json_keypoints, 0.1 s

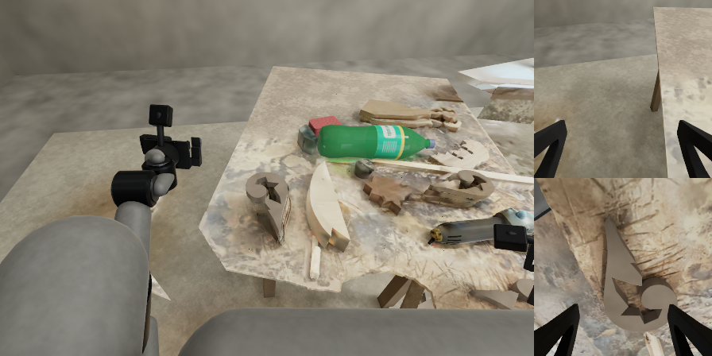R 270 -434 91, 1 -1 -100, 87 -49 2, 71. L 596 279 160, 95 -8 -32, -8 -100 0, 89. Base. Camera 62 62 573, 70 0 -71, 1 -100 1
{"right": {"points": [268.3, -432.5, 211.3, 229.9, -411.8, 90.6, 309.3, -456.5, 92.1]}, "left": {"points": [482.9, 288.2, 198.3, 591.9, 224.4, 160.3, 600.8, 333.4, 160.3]}, "base": [0.0, 0.0, 0.000]}

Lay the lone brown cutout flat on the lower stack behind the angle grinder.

{"right": {"points": [269.5, -427.2, 191.8, 229.1, -406.1, 71.8, 309.1, -449.7, 71.8]}, "left": {"points": [483.1, 288.2, 198.4, 592.1, 224.5, 160.4, 601.0, 333.5, 160.5]}, "base": [-0.1, -0.1, 0.000]}
